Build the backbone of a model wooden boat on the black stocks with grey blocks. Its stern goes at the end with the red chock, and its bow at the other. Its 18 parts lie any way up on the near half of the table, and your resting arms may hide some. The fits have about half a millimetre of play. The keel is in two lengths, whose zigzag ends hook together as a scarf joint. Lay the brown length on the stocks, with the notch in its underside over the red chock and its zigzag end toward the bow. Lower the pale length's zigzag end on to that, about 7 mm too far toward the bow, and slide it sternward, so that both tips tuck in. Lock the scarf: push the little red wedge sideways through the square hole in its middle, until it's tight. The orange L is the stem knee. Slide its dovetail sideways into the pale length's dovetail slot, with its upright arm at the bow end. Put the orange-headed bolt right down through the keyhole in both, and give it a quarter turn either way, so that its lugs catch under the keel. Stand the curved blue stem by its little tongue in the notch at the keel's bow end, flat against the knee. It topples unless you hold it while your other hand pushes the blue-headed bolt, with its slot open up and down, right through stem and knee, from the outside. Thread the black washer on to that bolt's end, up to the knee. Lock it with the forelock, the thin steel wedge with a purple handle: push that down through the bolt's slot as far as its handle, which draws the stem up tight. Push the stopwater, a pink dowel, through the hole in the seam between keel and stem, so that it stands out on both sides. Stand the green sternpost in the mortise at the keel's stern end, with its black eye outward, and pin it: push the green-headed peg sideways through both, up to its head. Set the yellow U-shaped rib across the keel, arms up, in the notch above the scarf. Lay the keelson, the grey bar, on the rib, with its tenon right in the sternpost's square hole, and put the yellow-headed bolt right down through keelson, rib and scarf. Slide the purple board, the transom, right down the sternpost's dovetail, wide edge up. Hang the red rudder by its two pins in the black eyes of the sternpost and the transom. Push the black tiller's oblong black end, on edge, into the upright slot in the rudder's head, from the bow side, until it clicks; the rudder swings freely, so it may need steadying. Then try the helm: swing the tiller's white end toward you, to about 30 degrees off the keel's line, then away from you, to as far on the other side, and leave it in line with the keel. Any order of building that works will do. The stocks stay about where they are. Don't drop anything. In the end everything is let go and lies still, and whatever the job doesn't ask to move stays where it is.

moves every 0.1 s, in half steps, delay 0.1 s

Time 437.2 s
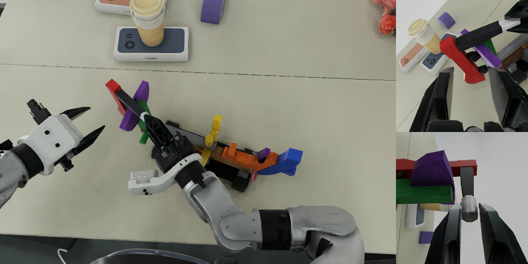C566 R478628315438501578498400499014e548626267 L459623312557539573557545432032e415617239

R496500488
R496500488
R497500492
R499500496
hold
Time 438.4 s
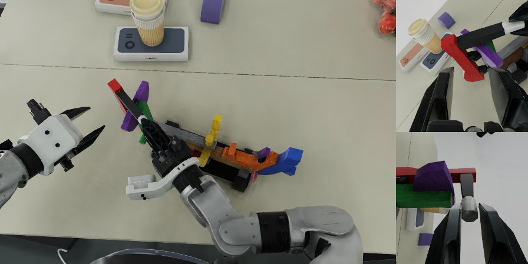C566 R477628314437501577497400498014e548626267 L459623312557539573557545432032e415617239

R527498537
R525498537
R528498541
R530500540
R533500546498508500500
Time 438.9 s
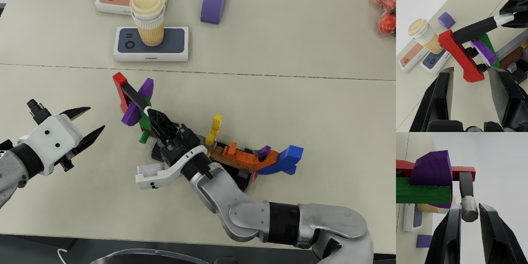C566 R480628319434500575498400498014e551624267 L459623312557539573557545432032e415617239

R533502548498508500509
R529502549498508500500
R522498543
R518498542
R515498538
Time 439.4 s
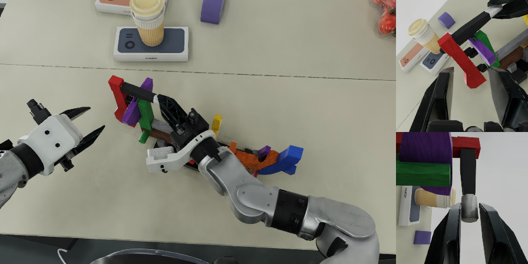C566 R483628326436500576498400498014e552622267 L459623312557539573557545432032e415617239

R514498530
R512498527
R510498527
R510496529
R510496529
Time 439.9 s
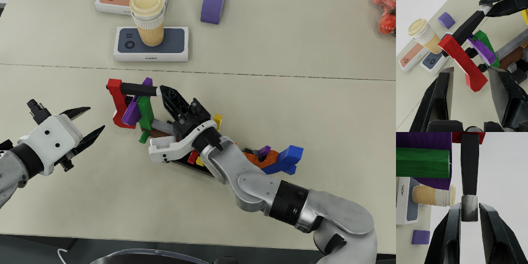C566 R484628331436500577497400498014e551621269 L459623312557539573557545432032e415617239

R510496527
R509496523
R510496517
R510496513
R510496511
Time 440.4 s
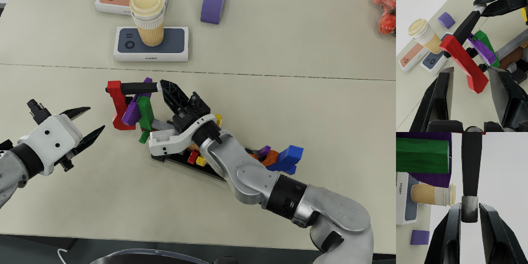C566 R484629333436500577497400498014e550621269 L459623312557539573557545432032e415617239

R510496511
R510496511
R509494509
R507496507
R505498503
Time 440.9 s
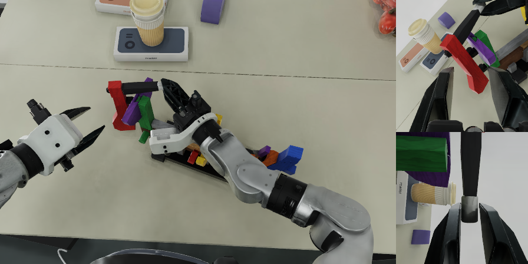C566 R484628334437500578498400499014e550621270 L459623312557539573557545432032e415617239

R505500503
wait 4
R497498492
R494498487
R493500477
R490504471
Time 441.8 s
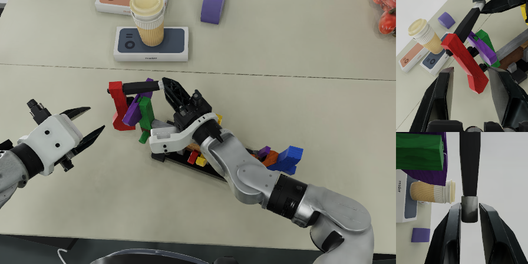C566 R484628333438500579499400500014e550621269 L459623312557539573557545432032e415617239

R489504467
R489502467
R489502465
R489502463
R489502463
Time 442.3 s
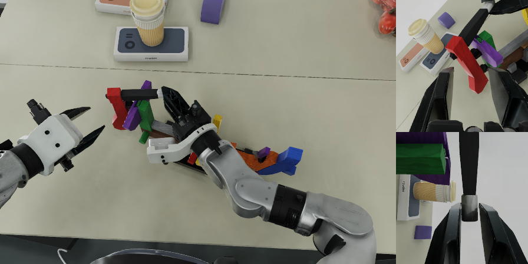C566 R484628328440501580499400500014e551622268 L459623312557539573557545432032e415617239

R487502465
R488502469
R489502477
R489502477
R489502479
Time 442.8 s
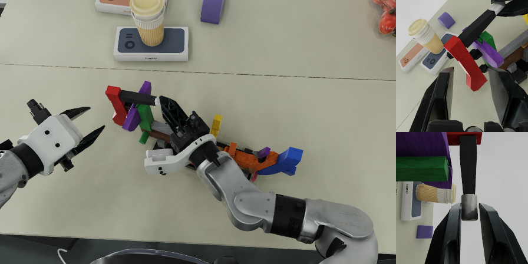C566 R484628324439501579498400500014e552623267 L459623312557539573557545432032e415617239

R490502487
R494502497
R494502499
R494502497
R495500495
